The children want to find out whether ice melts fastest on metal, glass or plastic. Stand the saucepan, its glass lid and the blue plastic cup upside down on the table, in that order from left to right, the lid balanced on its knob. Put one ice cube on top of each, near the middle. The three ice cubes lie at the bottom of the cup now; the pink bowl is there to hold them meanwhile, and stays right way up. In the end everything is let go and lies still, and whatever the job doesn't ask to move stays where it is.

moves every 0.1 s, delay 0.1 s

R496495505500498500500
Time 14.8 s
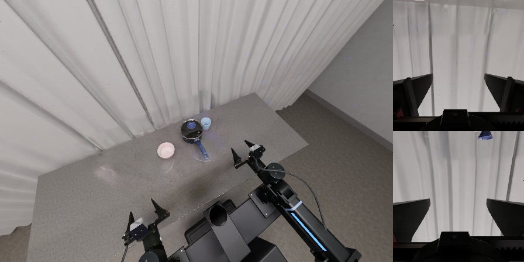C559 R553650321452510587412500452085 L445651254448515584415502447086

R491491510500495499500
R484481518501491500500
R479468523503488501500
R474465531505487501500
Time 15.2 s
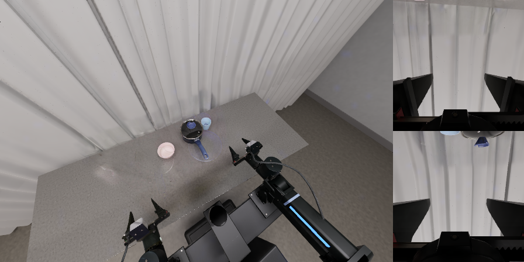C559 R550651326448517584415500447085 L445651254448515584415502447086

R472468537505486501500
R472477545505486501500
R472482550505485501500
R473494556505485501500
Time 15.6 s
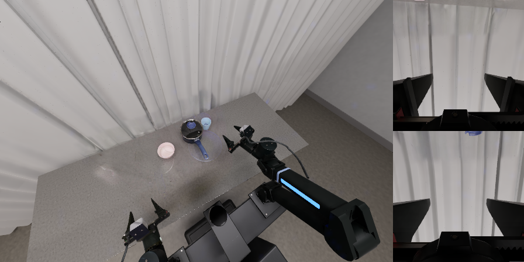C559 R540645341435517574425499434085 L445651254448515584415502447086

R475502559505485501500
R479515559504485501500
R482522557504486501500
R487533552504486501500
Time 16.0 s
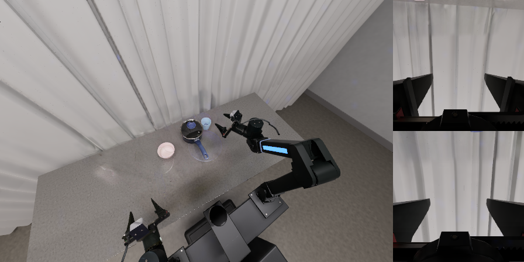C559 R532651363423516562437499422085 L445651254448515584415502447086

R491539549504486502500
R496548543503487502500
R498552537503488502500
R501558529503488502500
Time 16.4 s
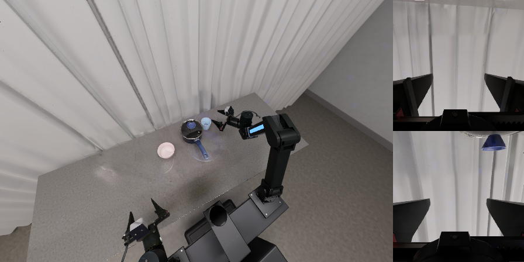C559 R529668381414513549450499413085 L445651254448515584415502447086

R504561524503488502500
R507565516502488502500
R508567510502488502500
R507555505502490501500
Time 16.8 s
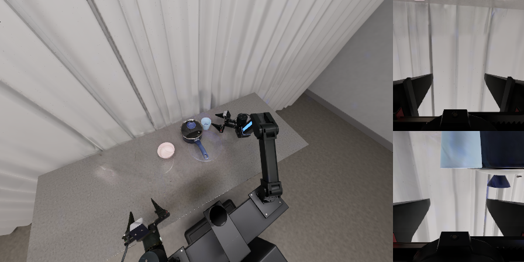C559 R531692390408510537463499407085 L445651254448515584415502447086

R505542503502492501500
R502521502502495501500
R501510499
R500502500
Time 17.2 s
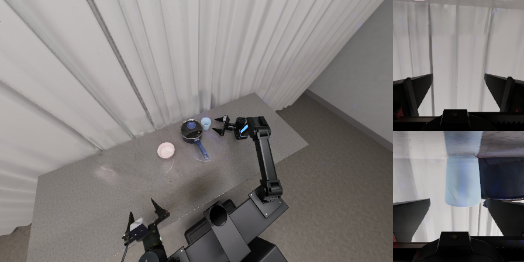C559 R532706391405509530470499405085 L445651254448515584415502447086

R500502500
R501503500
R501503500
R501503500
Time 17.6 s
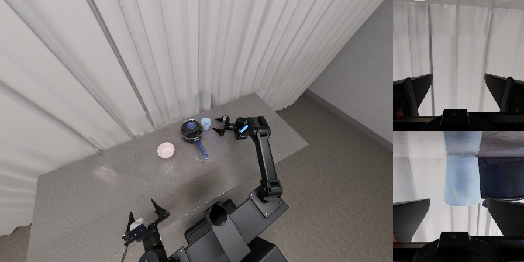C559 R532705391405508529471500404085 L445651254448515584415502447086

hold
hold
hold
hold
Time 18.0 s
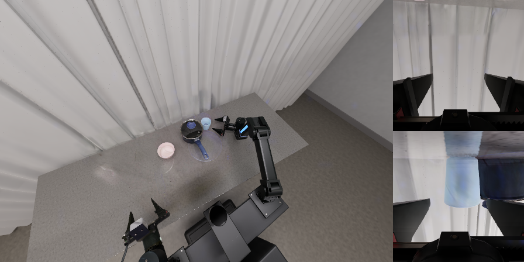C559 R532706391405508529471500404085 L445651254448515584415502447086

hold
R488503502500498500500
R476506505500496500500
R463509506499495500500
R457511506498494499500
R466509506498496499500
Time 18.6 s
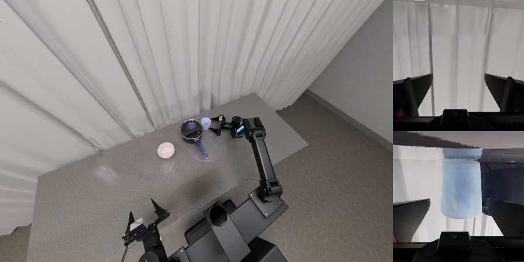C559 R523708393403508523477502403085 L445651254448515584415502447086

R476508505498497499500
R490505504499500500492
R497503502499501500492
R499501501499501500484
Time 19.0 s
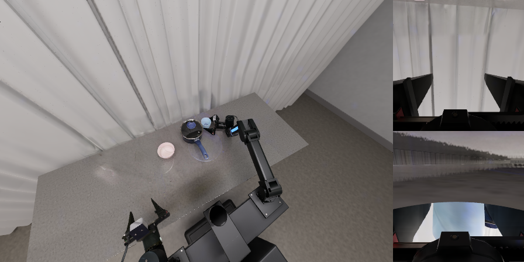C559 R515710394402508518482501402081 L445651254448515584415502447086

R500500502499501500484
R500500502499501500484
R500500502499501500484
R500500501500501500492
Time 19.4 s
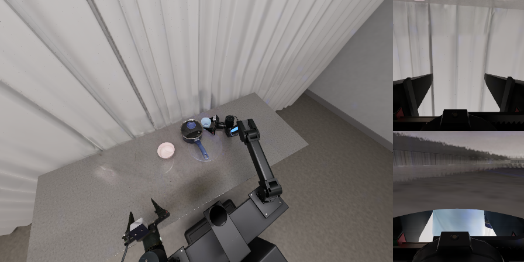C559 R514710394402508519481501402070 L445651254448515584415502447086

R500500501500500500492
R500500501500500500492
hold
hold
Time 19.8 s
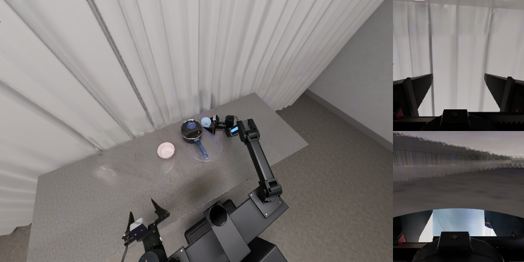C559 R514710394402508519481500402070 L445651254448515584415502447086

hold
R501490499
R502479498
R503459495
R504444493
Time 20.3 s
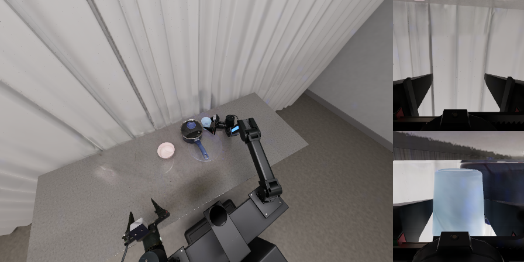C559 R515706393402509519481499402070 L445651254448515584415502447086

R502437486
R500438481502499500490
R493447472505496497490
R486454466508494496490
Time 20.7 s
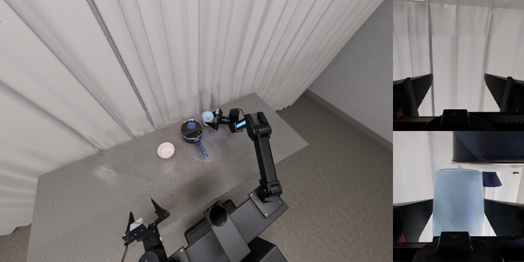C559 R516684388402509519481501402070 L445651254448515584415502447086

R476469457513491493490
R469480450517489491490
R462490452520488488490
R458494456522488487490
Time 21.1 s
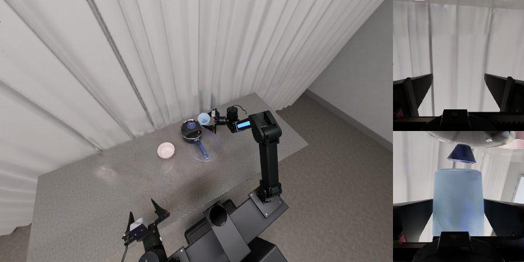C559 R506672372402516510493517402070 L445651254448515584415502447086

R452500469523489486490
R447504478523490485490
R442507491524492485490
R438508499524493485490
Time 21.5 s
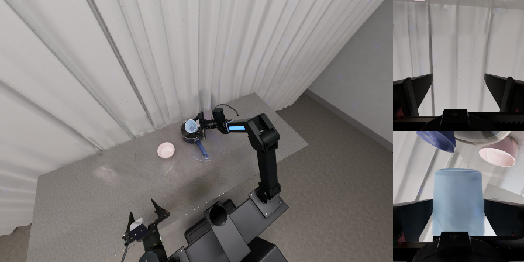C559 R486672360405532503512543410070 L445651254448515584415502447086

R439513502524494484490
R441515502523494483490
R450519500525495482490
R459523498527496480490
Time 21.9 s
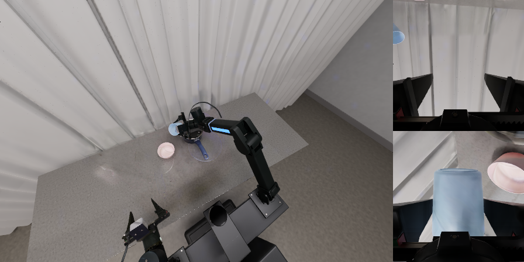C559 R463677361413549508529564429070 L445651254448515584415502447086

R471529494530497478490
R479532492532497477490
R488534491534498477490
R493535491535498477490
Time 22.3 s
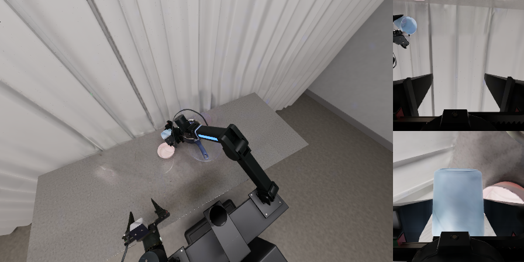C559 R452689357429565526552574457070 L445651254448515584415502447086

R495527491534499480490
R495520491532499483490
R494508493529500487490
R494501494526500490490
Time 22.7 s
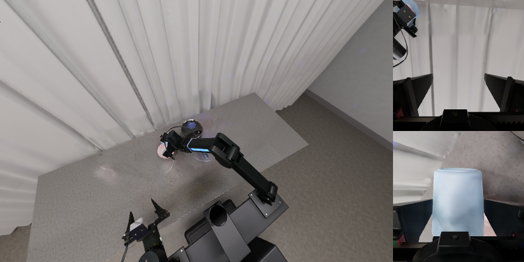C559 R450701352446566552572568488070 L445651254448515584415502447086

R495497494522500492490
R495497494519500494490
R495497495516500495490
R496497494514501495490
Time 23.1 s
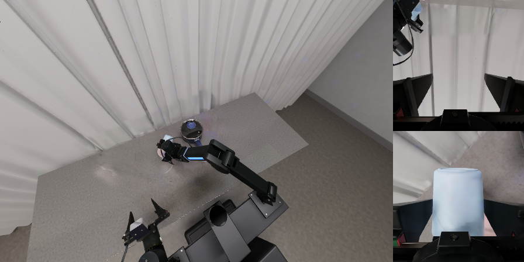C559 R448701349452556567579561506070 L445651254448515584415502447086

R497497494513501495490
R497496494513500495490
R497497495511500496490
R498497497509500497490
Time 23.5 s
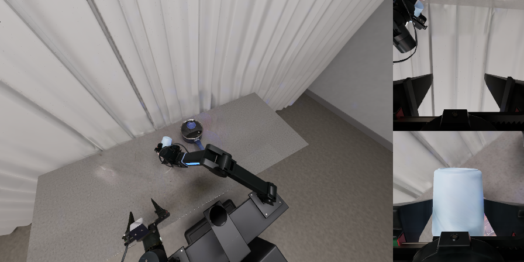C559 R447701347455548576583554515070 L445651254448515584415502447086

R499497499505500499490
R499497500
R500498500
hold
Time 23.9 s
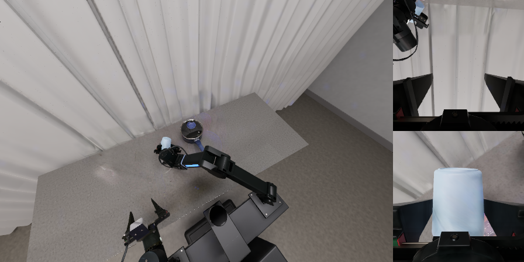C559 R446701346456545578584551518070 L445651254448515584415502447086

hold
R499498500
hold
hold
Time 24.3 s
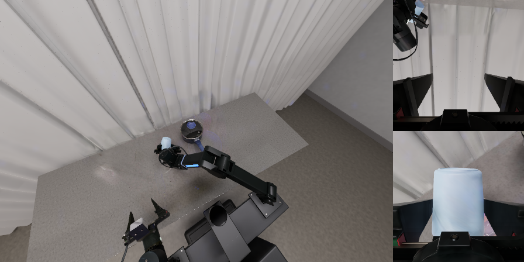C559 R447701346456544578584551518070 L445651254448515584415502447086

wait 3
R504487498494501503490
R508474495487502505490
R525465497479510508490
R542466500474517510490
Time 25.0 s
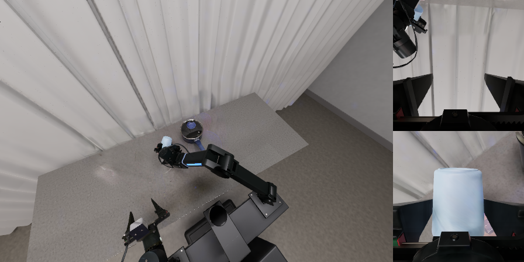C559 R449694345457550575582556511070 L445651254448515584415502447086

R563480504471525507490
R573489506470529505490
R577496508471529504490
R576499508472528504490
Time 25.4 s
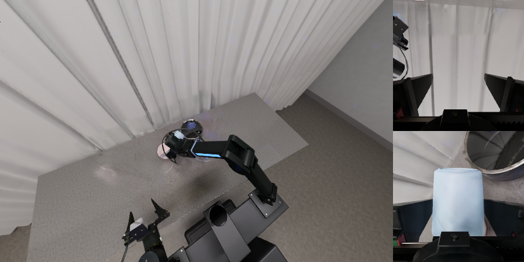C559 R471684348473570567573560467070 L445651254448515584415502447086

R575504510475526504490
R573508512477524504490
R572513515480521504490
R570515517481518503490
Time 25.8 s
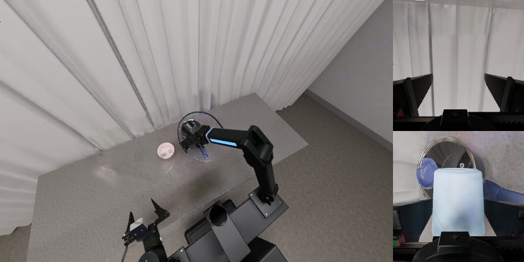C559 R500685355490586551553548430070 L445651254448515584415502447086

R569516517482517503490
R568516517482516504490
R568516516482516504490
R567516516482516504490
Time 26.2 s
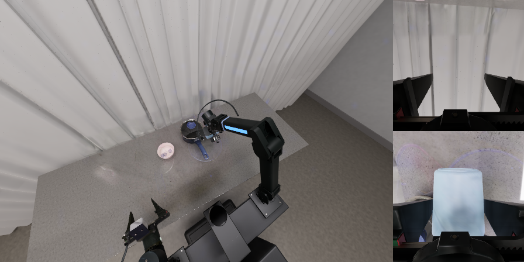C559 R527691364497594534532533411070 L445651254448515584415502447086

R565517515483516504490
R564515516483515504490
R561517514484513504490
R558518512485512504490
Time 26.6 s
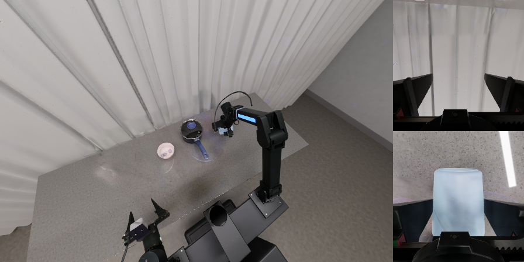C559 R554698373499599517510517402070 L445651254448515584415502447086

R550522509488509503490
R545524508490506503490
R540526508493503503490
R537526508494502503490
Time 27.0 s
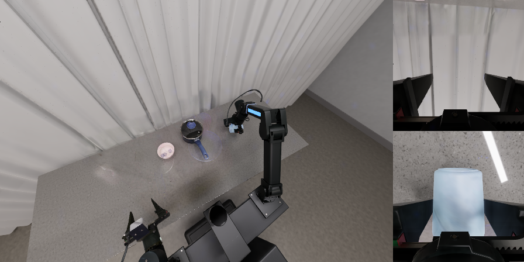C559 R574707379500600505497505400070 L445651254448515584415502447086

R528524505496501503490
R519522502496500503490
R507515500498499503490
R499510498498499503490
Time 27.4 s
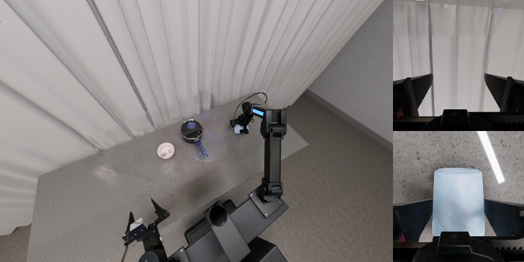C559 R586716382499600502495502400070 L445651254448515584415502447086

R496504497499499503514
R495502497498500503513
R495500496498500503510
R495500496498500503500
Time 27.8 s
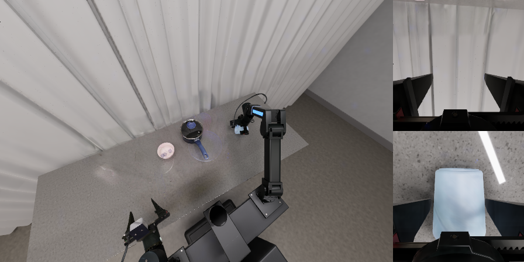C559 R586718383499600503495503400081 L445651254448515584415502447086

R496500495498500503500
R496500495498500503500
R497500495498500502500
R498500496499500509500
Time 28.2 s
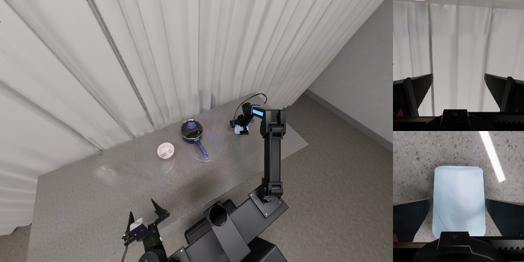C559 R586718383497600502495502400082 L445651254448515584415502447086

R499500498500500517500
R500499499501500526500
R500499499501499532500
R497498500501498536500
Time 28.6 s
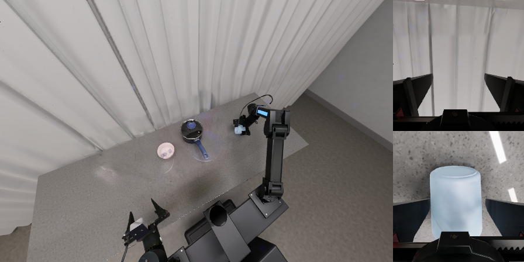C559 R586718382474597502494500400082 L445651254448515584415502447086

R496497499502498537500
R494496498502499537500
R494495498502499537500
R495495498501499530500
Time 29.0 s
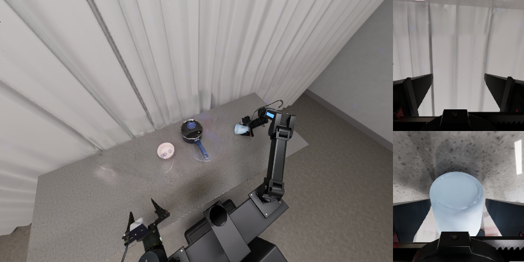C559 R586718383434575504494500400082 L445651254448515584415502447086

R496494496501499523500
R496494497500499513500
R497496498500499506500
R498497499
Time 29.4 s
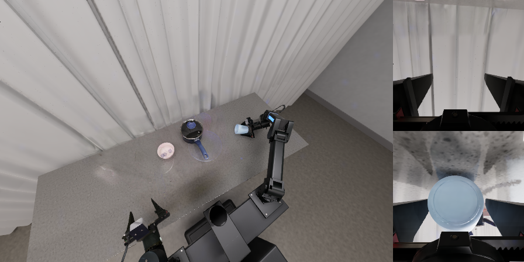C559 R585717382418557504494500400082 L445651254448515584415502447086

R499499499
hold
hold
hold
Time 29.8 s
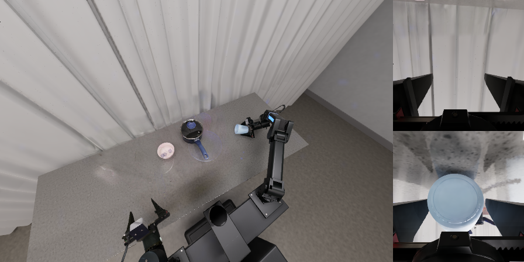C559 R584716382417556504495500400082 L445651254448515584415502447086

hold
hold
R500500500500500500492 L503497509499503500500
R500500500500500500492 L507495518497505499500
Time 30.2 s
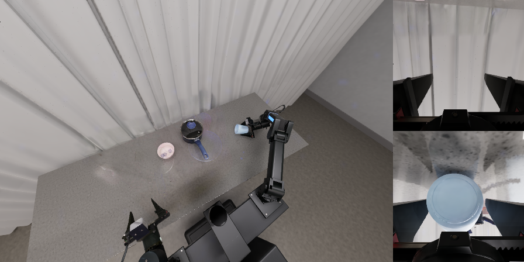C559 R584716382417556504495499400081 L445652255448516584415502447086

R500494500500500491484 L511487533496509500500
R501489500499500482484 L512481542496511501500
R504486504500500468484 L514480553496513501500
R505485505500500460492 L516482560495514501500
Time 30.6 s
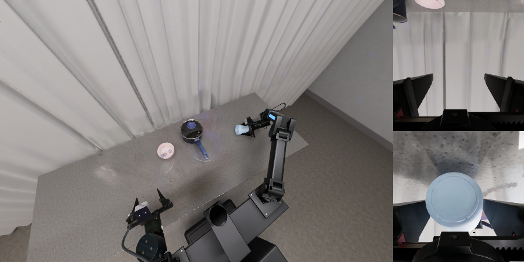C559 R584714381425566503496499400070 L450650267460525588409500459086

R507491504499501455492 L517487566494515501500
R509495504499502453492 L517492568494515501500
R510499503499503453490 L518499568494515500500
R512498503500503452490 L519503568494515500500
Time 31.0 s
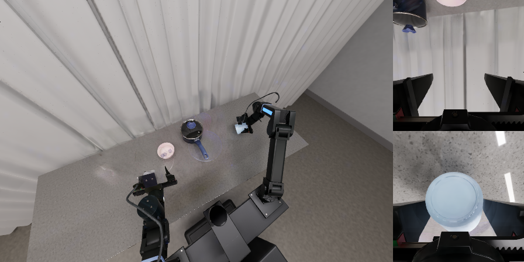C559 R584710381470596500498499400070 L455646292477534591403497476086

R512499503500503453490 L521509567494515500500
R512499503501502454490 L522514567494515501500
R511502503501502456490 L523521564494514500500
R511504502500502456490 L524525562493514500500
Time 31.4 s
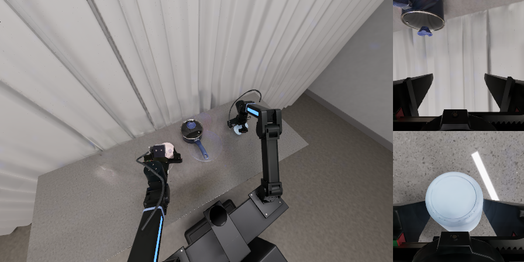C559 R586711381527596499498499400070 L462650318494541591400497495086

R510505501500502464490 L526530559493514500500
R510504500501502471490 L528534557493514500500
R509501501502502484490 L530540553493514500500
R507501502502501492490 L531542551493514500500
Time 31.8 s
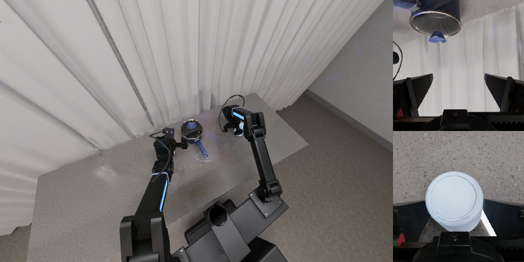C559 R588714381562578497497498400070 L471660341509548588401497512086

R504500502502501497490 L532546548493514501500
R504500502 L533548546493514501500
R503500501 L528543535493511500500
R503500501 L522536524494509500500
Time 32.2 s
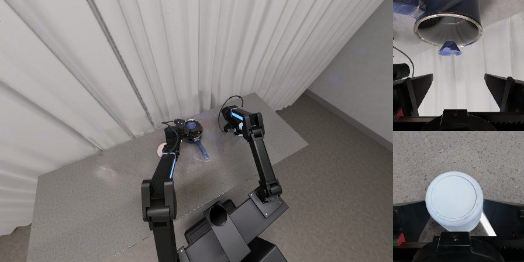C559 R588715381565576497497499400070 L482674360523553582404498528086

R503500501 L512521512497505500500
R503500501 L506513503498503500500
R503500501 L503508499
R502500501 L503507499
